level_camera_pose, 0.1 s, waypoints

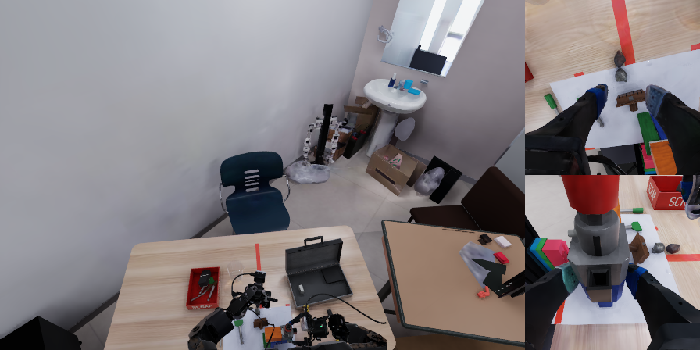R 88 1157 277, -95 32 -7, -7 1 100, 44. L -28 1147 398, 4 97 22, 98 0 -18, 40. Camera 1256, -1 71 70, 100 1 0
R522789319405532493493501600044 L493787350504597522598500482040

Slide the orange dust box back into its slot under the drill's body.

R522789319405531494494501600030 L492798353500598517600501497040
